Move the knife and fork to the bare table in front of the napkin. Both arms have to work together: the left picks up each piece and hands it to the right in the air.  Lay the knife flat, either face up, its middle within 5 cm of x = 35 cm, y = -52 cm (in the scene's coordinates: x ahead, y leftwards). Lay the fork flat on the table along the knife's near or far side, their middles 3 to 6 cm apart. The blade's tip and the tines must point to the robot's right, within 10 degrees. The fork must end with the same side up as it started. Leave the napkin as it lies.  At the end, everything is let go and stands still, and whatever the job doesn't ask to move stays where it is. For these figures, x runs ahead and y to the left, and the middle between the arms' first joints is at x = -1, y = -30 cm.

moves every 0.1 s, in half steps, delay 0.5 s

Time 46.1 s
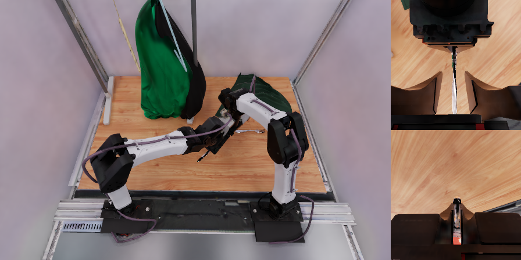C560 R530697353493599492570499429010 L522687346549573547568501427045

R500490503 L470500483492500509500
R500490503 L434474473492500509500
R499490502 L396456465493500512500
R509490502503492500491 L353458457490500515500
R517492504503488500491 L325472457486502520500
R530492505503458500491 L319502460483504523500
R537492505502432501491 L332524458480508527500
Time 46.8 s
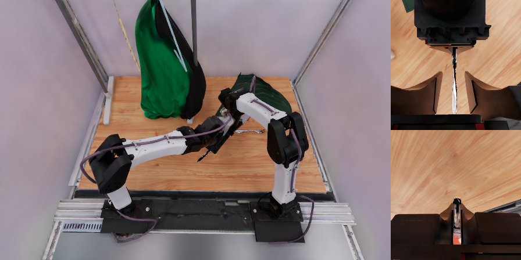C560 R530697353493599492570499429010 L521684346550572548569501427045

R543494508502406501491 L361542456477510528500
R543492510502390501491 L386550456475512526500
R541488511503380503491 L418556457475514523500
R542484509503376503491 L440560460476514522500
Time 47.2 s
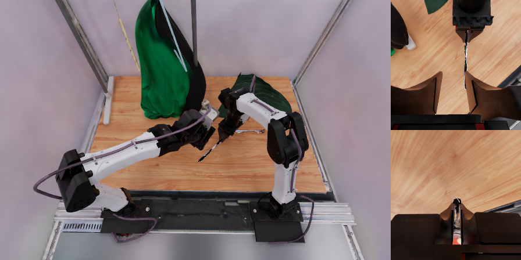C560 R530698353494599492572499431010 L504667344553566554571500430045

R539484509502372501491 L463560463476514519500
R538484511502370501491 L477560468476512519500
R537486515502370501491 L482558472477510518500
R531486516502368501491 L485556474479508516500
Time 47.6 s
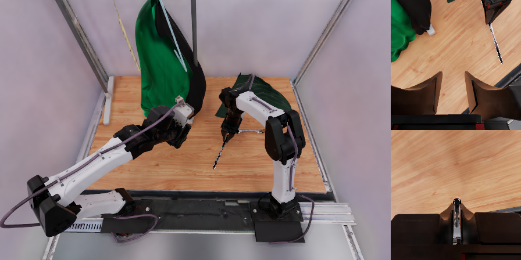C560 R535699353497599490593499464010 L484662343550567556573503432045

R524488521502366501491 L485554477479508516500
R521492525502366501491 L485554477479506516500
R514498530502368501491 L485554477479506516500
R511504533502368501491 L485552477480506514500
